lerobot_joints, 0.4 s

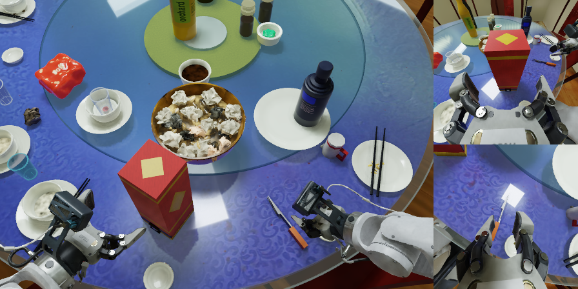R joints -111 41 91 -136 15 9 3, 395 -176 93, 60 47 -65, 66 -74 7, 38. L joints 84 26 -64 -131 -3 -13 20, 414 218 255, 70 -68 -21, -70 -72 0, 126. Camera 137 77 900, 51 -9 -85, -18 -98 0
{"right_j1.pos": -110.6, "right_j2.pos": 40.8, "right_j3.pos": 91.3, "right_j4.pos": -136.2, "right_j5.pos": 15.4, "right_j6.pos": 9.3, "right_j7.pos": 2.8, "right_grip.pos": 30, "left_j1.pos": 83.7, "left_j2.pos": 26.3, "left_j3.pos": -63.8, "left_j4.pos": -130.9, "left_j5.pos": -2.7, "left_j6.pos": -13.0, "left_j7.pos": 20.4, "left_grip.pos": 100}

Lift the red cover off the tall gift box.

{"right_j1.pos": -108.3, "right_j2.pos": 40.9, "right_j3.pos": 89.0, "right_j4.pos": -137.3, "right_j5.pos": 14.7, "right_j6.pos": 4.9, "right_j7.pos": 7.1, "right_grip.pos": 30, "left_j1.pos": 83.7, "left_j2.pos": 26.3, "left_j3.pos": -63.8, "left_j4.pos": -130.9, "left_j5.pos": -2.7, "left_j6.pos": -13.0, "left_j7.pos": 20.3, "left_grip.pos": 100}
